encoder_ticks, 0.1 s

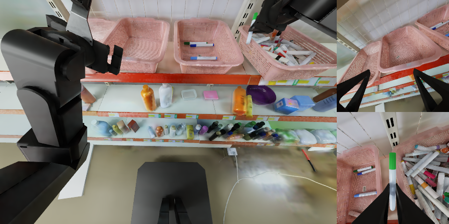R joints -79 49 73 -89 -94 -49 45, 720 -310 132, 69 6 -72, -17 -96 -24, 12. L joints 27 -24 -12 136 10 0 -89, 529 216 171, 93 0 -37, -15 -91 -39, 99. Torso joints 40. Base. Camera 218 26 338, 50 0 -87, 1 -100 0
1144,2603,2884,1032,974,1485,2560,12,2350,1772,1917,3590,2156,2048,1033,99,40,0,0,2048

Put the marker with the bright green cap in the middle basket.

1120,2610,2924,1017,1009,1549,2594,0,2350,1772,1917,3590,2156,2048,1033,99,40,0,0,2048
